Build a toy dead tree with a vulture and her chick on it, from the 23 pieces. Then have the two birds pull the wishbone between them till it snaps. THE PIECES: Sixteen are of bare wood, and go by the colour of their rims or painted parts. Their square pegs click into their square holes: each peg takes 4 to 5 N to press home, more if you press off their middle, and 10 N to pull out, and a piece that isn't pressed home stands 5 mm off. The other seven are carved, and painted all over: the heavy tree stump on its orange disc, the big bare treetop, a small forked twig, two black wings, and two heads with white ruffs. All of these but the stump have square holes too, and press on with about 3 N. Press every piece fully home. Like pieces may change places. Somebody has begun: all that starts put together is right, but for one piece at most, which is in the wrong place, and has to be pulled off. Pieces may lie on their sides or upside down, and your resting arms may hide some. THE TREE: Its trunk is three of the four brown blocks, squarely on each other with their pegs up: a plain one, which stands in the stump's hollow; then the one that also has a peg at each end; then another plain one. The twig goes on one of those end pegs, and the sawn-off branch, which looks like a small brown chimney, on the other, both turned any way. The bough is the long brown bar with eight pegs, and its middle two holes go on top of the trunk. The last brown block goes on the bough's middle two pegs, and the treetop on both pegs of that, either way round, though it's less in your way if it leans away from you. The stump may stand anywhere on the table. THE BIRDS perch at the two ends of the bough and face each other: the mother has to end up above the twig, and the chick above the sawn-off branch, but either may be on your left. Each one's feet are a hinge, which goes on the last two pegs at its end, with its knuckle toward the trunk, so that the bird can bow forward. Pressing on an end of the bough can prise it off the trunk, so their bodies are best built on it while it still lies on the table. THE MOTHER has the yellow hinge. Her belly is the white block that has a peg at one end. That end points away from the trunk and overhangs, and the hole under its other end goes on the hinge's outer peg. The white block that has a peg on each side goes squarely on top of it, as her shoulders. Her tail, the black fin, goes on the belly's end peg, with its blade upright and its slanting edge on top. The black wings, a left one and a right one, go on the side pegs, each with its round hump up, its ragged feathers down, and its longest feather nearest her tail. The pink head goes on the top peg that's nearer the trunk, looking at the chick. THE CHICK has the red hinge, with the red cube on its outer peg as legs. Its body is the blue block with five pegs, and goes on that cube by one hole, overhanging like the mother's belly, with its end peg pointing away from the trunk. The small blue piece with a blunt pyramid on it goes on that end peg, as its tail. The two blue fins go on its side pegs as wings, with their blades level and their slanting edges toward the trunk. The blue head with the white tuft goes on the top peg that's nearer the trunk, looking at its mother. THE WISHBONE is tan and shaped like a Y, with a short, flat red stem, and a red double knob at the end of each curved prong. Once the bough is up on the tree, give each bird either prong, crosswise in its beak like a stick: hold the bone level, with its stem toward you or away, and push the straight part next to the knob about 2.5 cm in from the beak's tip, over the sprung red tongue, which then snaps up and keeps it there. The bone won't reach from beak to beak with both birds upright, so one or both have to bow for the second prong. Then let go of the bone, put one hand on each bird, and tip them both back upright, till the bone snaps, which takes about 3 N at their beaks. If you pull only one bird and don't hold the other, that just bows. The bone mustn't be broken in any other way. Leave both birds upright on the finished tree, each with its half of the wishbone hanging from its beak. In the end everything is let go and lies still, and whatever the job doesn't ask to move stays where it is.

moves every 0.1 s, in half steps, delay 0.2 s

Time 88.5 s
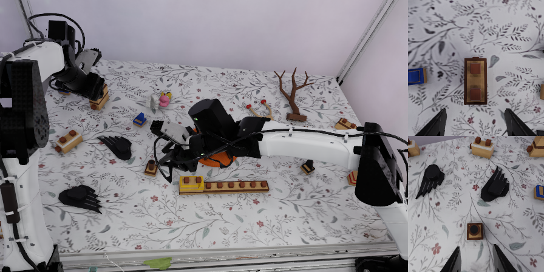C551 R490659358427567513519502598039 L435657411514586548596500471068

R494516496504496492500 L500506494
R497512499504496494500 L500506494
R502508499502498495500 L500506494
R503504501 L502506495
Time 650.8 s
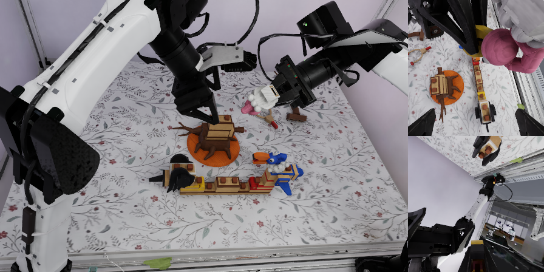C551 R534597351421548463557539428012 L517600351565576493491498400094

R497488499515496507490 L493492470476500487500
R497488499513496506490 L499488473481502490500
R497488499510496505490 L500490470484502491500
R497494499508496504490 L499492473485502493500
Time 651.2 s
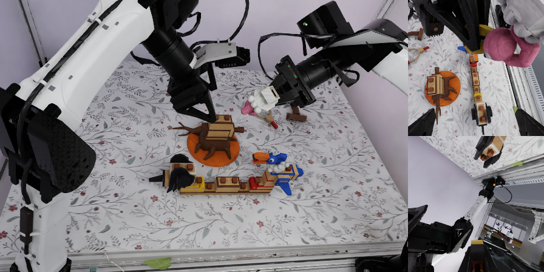C551 R534596351420549464558542430012 L516600351568573490493493401094

R496498499507496502490 L499492473485502493500
R496498499507498502490 L498492477487502494500
R496498499505498502490 L498494482490502495500
R497498499 L497496486493500498500
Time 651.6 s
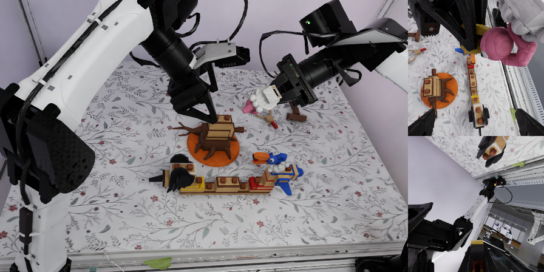C551 R534596351420549464558544431012 L516599350569571487492490401094

R497498497 L499500492
R497498499
R497496499
L501502504
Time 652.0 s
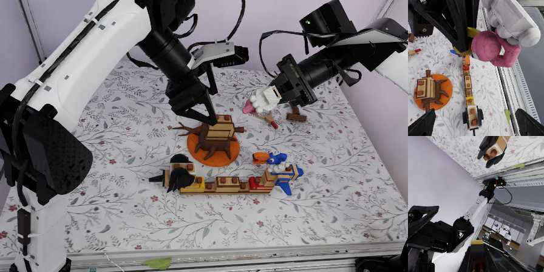C551 R534596351420549465558545432012 L516598347571569484492486401094

L501502504
L501502504
hold
L501502504
hold
L501502504
L501502504
R502492499515498505490 L492500507488496491500
R504482499528496513490 L482498509477490483500
R508478497541494519490 L477496508466486478500
R511480496549492523490 L476496504461484474500
R510488498551492524490 L494492485466490478500
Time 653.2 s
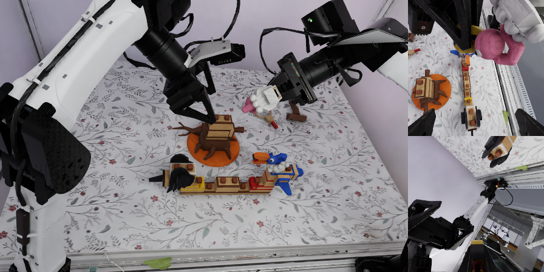C551 R534594351419548467557552436012 L514599348573566483494481402094

R505496502553492523490 L510494469471496485500
R504506505555494522490 L514490469483500489500
R503508508555494522490 L513486478492500490500
R503508508558496524490 L511486483497502492500
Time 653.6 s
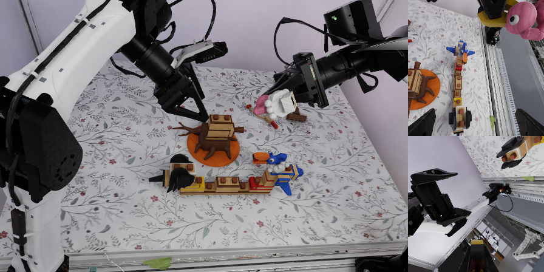C551 R536589348414545474552571453012 L512601348578558477500464407094

R502504510558496524490 L509488488500502494500
R498506511560498525490 L507490491500502494500
R495506515560498525490 L507490491500502494500
R491512516560500523490 L505490492
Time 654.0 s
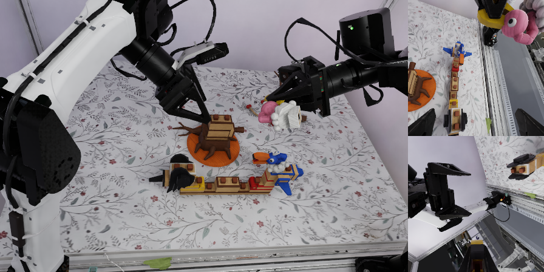C551 R538589347410541482544586473012 L512600347579557476500462408094

R488510519560500523490 L504492492
R485512523560502525490 L502496495
R483510523560502525490
R482510526560504525490
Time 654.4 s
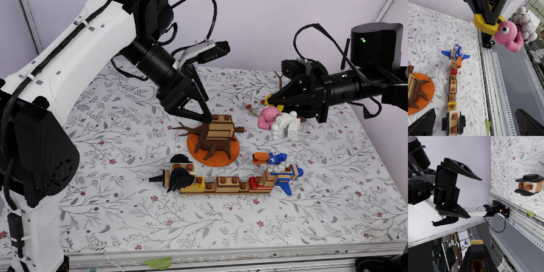C551 R538590346407534490535594497012 L513599346580555476498462407094

R479504525563504526490
R477502525563506526490
R477502525563508526490
R475498526562510529490
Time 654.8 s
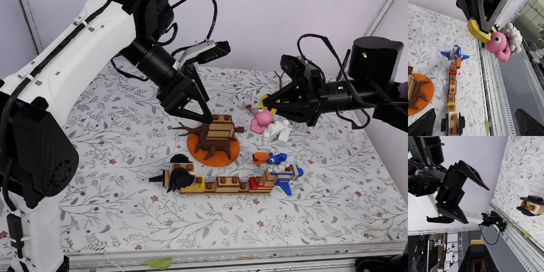C551 R536592348403526497525595521012 L513599346580554476498462407094

R475498526562510529490
R475496526562512529490
R472498527560514529490
R470506528558516530490
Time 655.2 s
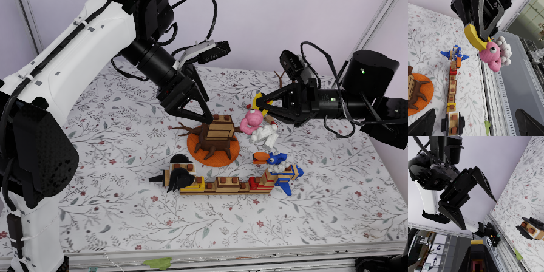C551 R533592348401514503514588545012 L513599346580555476498462407094

R468516529555516529490
R471522526555518527490
R478516521553520529490
R486508514554522531490
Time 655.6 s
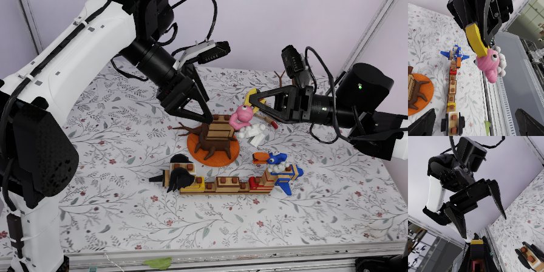C551 R529591349400499507504575566012 L513599346580555476498462407094

R493506511553524534490
R500504506550524533490
R507504506547526534490
R510504505538524529490
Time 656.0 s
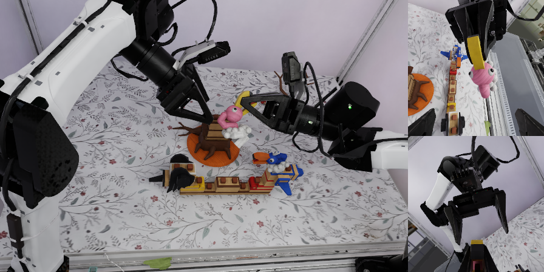C551 R526592349402484510499558582012 L513599346580555476498462407094

R512504504532522524490
R514508508521518518490 L508508499
R510512511512514510490 L516514496
R507522514504512505490 L521516494
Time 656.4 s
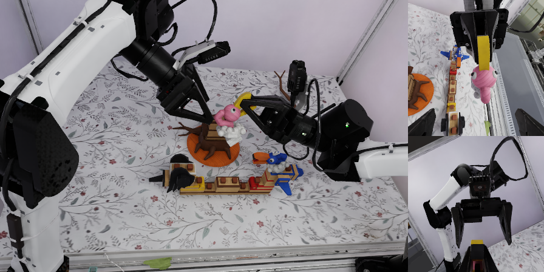C551 R526590347406469512497542591012 L513599346580555476498462408094

R504530516500510500490 L518506496
R502536516497510499490 L515496499506500498500
R500540517495510498490 L513494500508498499500
R499536515494508496490 L514498497506498500500
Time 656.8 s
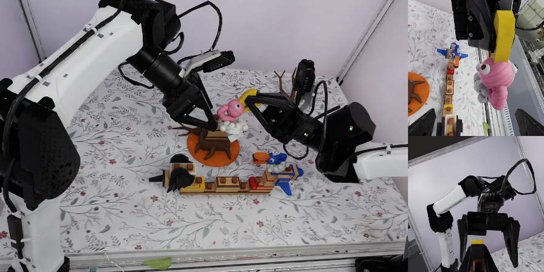C551 R527588346408463511497536593012 L516603345580555474498459409094

R500522511497506497490 L515502494
R501502504 L516502496506500500500
R503496501 L509500501506498500500
L505498502506498500500
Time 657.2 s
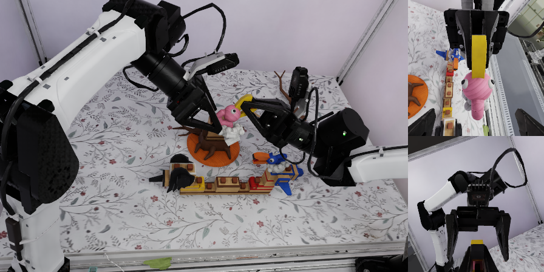C551 R527593349408465516502539592012 L518603344580554474497459409094

L499494504506498500500
L499492503506498500500
L499492503506500500500
L499492503506500500500
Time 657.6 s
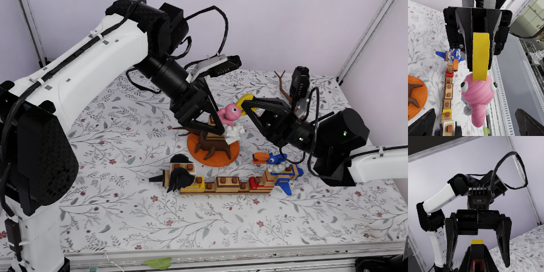C551 R527592349408465516502538592012 L519604344580554474498459409094

L498494501507500502500
L498494501506500500500
L498494501
hold
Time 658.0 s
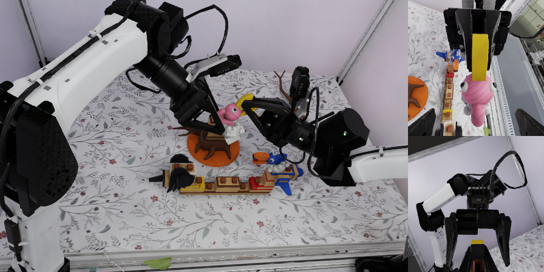C551 R527592349408465516502538592012 L519604344580554475498460408094

hold
L501504504
L501504502
L501504502
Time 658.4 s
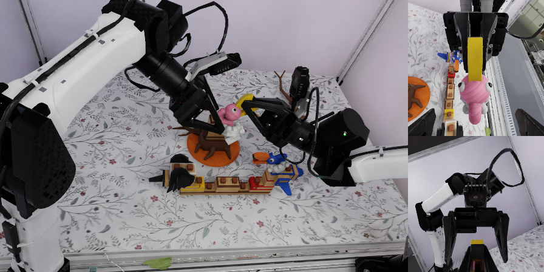C551 R527593349408465516502538592012 L519603344580554476498462407094

hold
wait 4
L514510497500500500472
L525516493500498500472
L525518493500498500481
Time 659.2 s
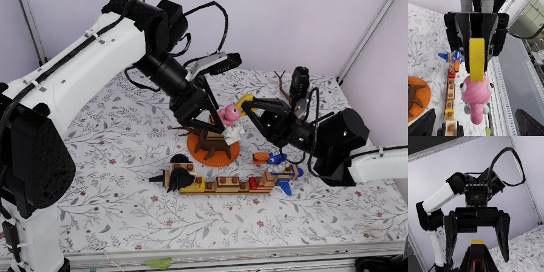C551 R527593349408465516501538592012 L519603344580554476498462407089

L524512491
L518502498
L516500496
L516500496
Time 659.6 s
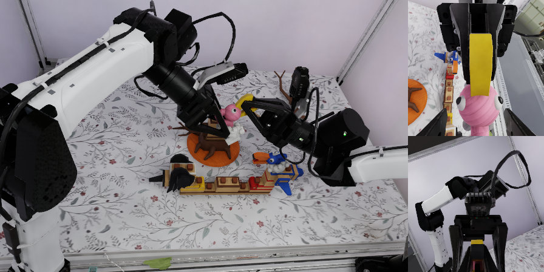C551 R527593349408465516501538592012 L523607343580555475497462408066

L514500497
L513502495
L513502495
L511502494
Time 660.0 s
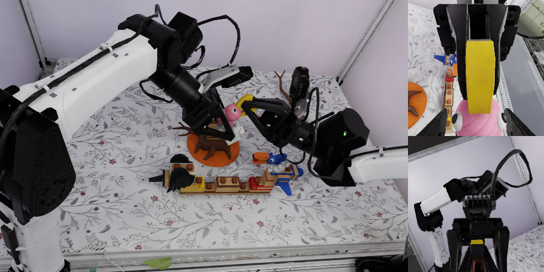C551 R527593349408465516501538592012 L526608342580555476497463407066

L508498497
L502494499
L499494498
L499494496
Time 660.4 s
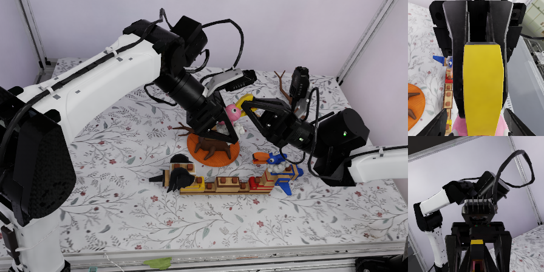C551 R527593349408465516501538592012 L527609342580555476497463407066

L497494497
L497494497
L499494498
hold
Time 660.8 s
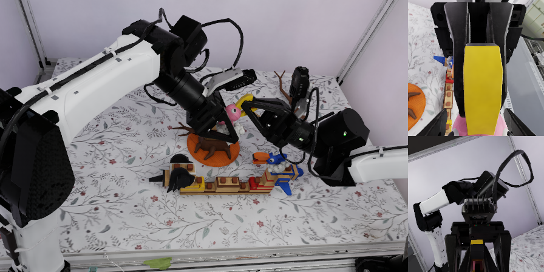C551 R527593349408465516501538592012 L527609342581554477498463407066

hold
hold
L500502500498500501465
L500502500498500501465
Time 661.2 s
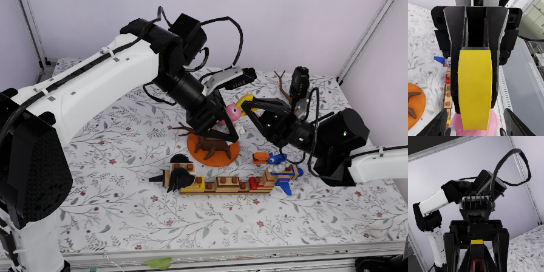C551 R527593349408465516501538592012 L527608342581554477499463407066

L500502500500500500477
L500502500497502499489
L500502500497502499489
L500502500497502499489
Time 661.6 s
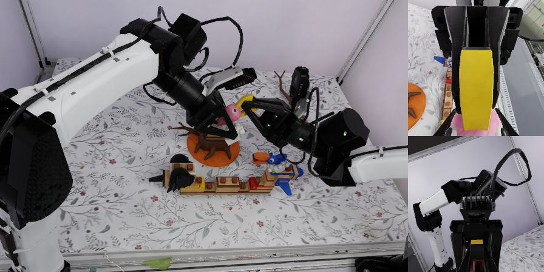C551 R527593348408465516501538592012 L527608342581555477499463407042

R500498500500500500524
R500500500500500500524
R500498500500500500522
hold
L489492506500500500490
L479482512
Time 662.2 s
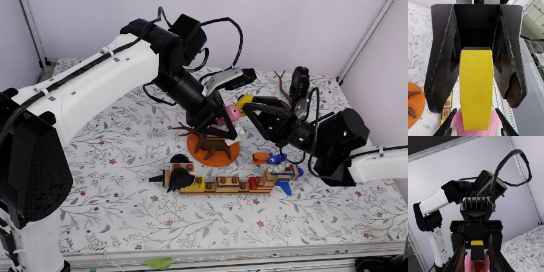C551 R527593348408465516501538592035 L527608342580555477499462407042

L455468517
L435456522
L419472504506500504490
L411492484507502512490
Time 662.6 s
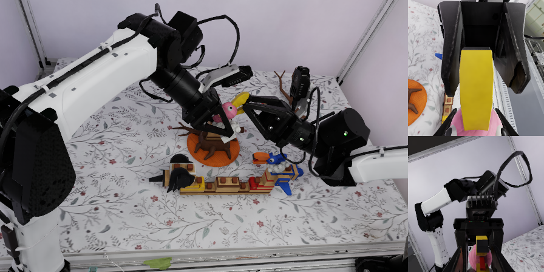C551 R527592348408465516501538593035 L524607344580556477500462407042

L416510469508502516490
L414520457512504521490
L412530451515504524490
L417536454516504526490
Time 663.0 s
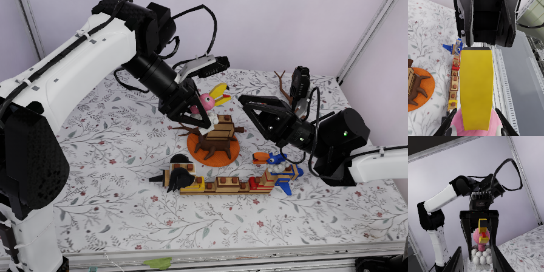C551 R527592348408465516501538592035 L512606345578559479502463407042

L421548454515504529490
L424558455516504532490
L427560458514506533490
L434564466516508539490
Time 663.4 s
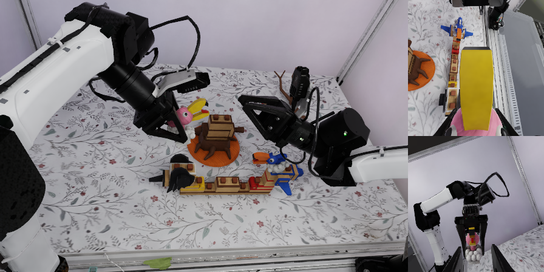C551 R527592349408465516501538592035 L502612338572567481504468405042

L442570476518510544490
L469570496520512550490
L492566518524512553490
L528550541528510547490
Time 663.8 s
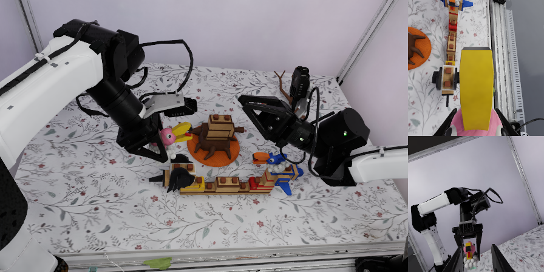C551 R527592349408465516501538592035 L493621332559579481506473404042

L547544559527502544490
L551530569528496537490
L558524566530490529490
L561522561531488527490
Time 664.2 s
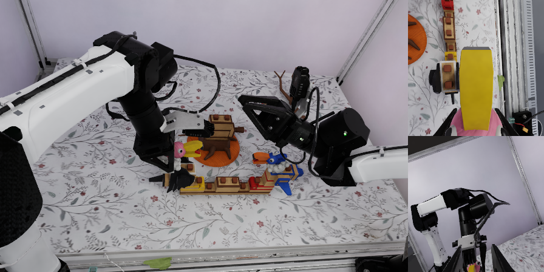C551 R527592349408465516501538592035 L499629334540590483501482402042

L552516554527488522490
L538522546524488514490
L523528540521488511490
L510524533518488508490
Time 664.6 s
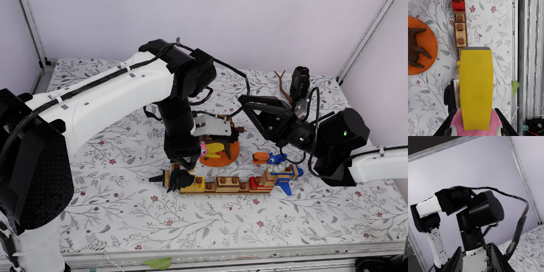C551 R527592349408465516501538592035 L509634339529595492501491400042

L503526525513490506490
L500526517508492505490
L497522514507494506490
L497516514508494505490
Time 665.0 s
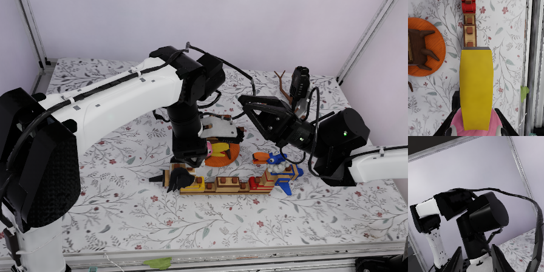C551 R527592349408465516501538592035 L511637342528596497504496400042

L497514514507494506490
L496516512507494506490
L495512510506494504490
R513506500 L495512510506494504490
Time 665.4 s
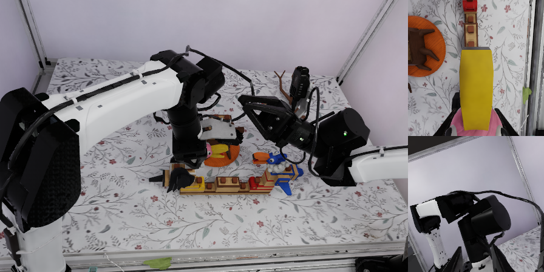C551 R527592349408465516501538592035 L512638343528596498504497400042

R527510499 L495510510506494504490
R534514494496502495500 L495506510506494504490
R539518486494504489500 L495506510506494504490
R511504477491506482500 L495506510506494504490
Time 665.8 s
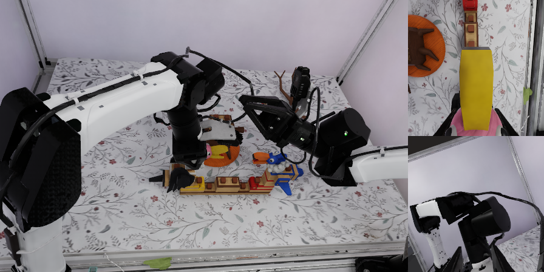C551 R528593349408466517502538592035 L512639343528596498504497400042

R482500475489508470500 L496504508506496504490
R459506470487510460500 L496504506504498505490
R449508470487512454500 L497500503
R459520468490514448500
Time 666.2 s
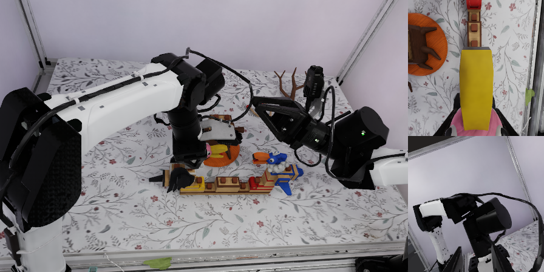C551 R531590345406471518506540591035 L511640344526596500506498400042

R470536464492516443500
R484562461496518437500
R494578453499516434500 L502496499
R505596456504514437500
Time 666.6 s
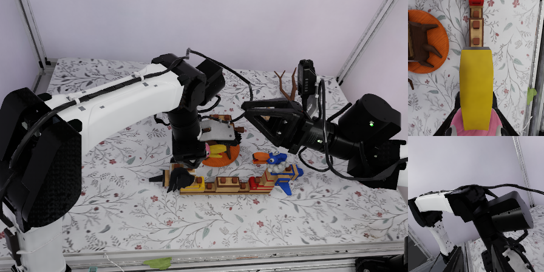C551 R525587337403490521515541590035 L511640344525597501507499400042

R514606457507512438500
R516588473508510452500
R520586478512510457500
R521586477513508461500
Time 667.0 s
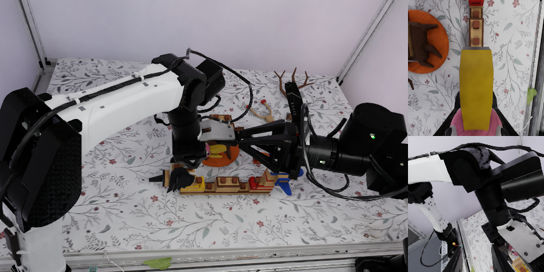C551 R525597327404517523528535590035 L511640344525597501507499400042

R522582473514506463500
R527594469515504460500
R532608471516504458500
R534610477515504460500
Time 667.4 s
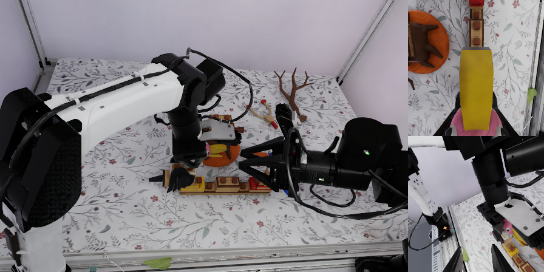C551 R527606323408531526534525591035 L511640344525597501507500400042

R537612478518502462500
R537610480519502463500
R537606480519500465500
R531600485515500471500
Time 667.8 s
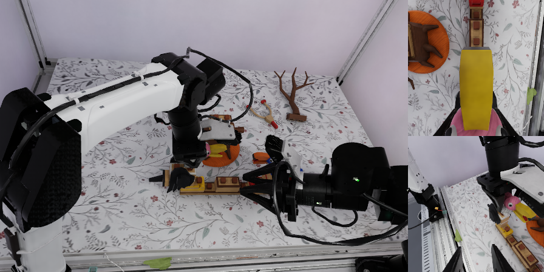C551 R531619318415545527536513592035 L511640344525597501507499400042

R523590494513502478500
R516582498511502483500
R511572500509502488500
R504560501508502493500
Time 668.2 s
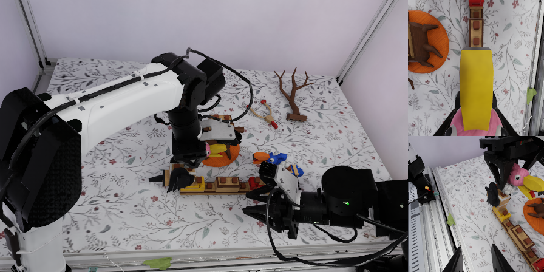C551 R536631315420553529536504593035 L511640344525597501507499400042

R503552501507502495500
R500544500508502497500
R498542501506502498500
R501542502506502498500
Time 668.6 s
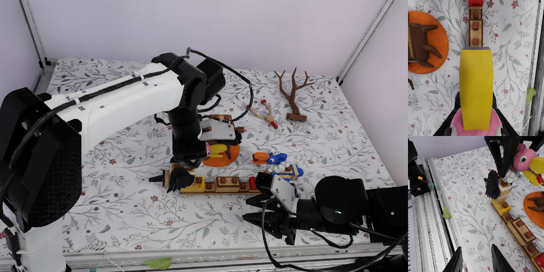C551 R537638314422555530536501593035 L511640344525597501507499400042

R501542502
R503542501
R501538502
R501532502
